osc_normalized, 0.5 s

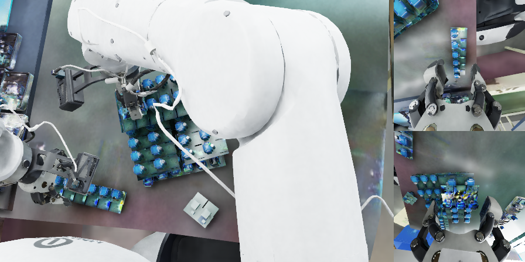R 413 70 139, -6 20 -98, 96 27 0, 104. L 228 196 101, -13 -21 -97, -98 18 9, 55. Camera 146 -200 843, 25 18 -95, 5 -98 -17

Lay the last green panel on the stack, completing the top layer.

[-0.032, -0.166, 0.200, 0.002, 0.004, -0.002, -0.74, 0.000, 0.000, 0.000, 0.000, 0.000, 0.000, 0.10]
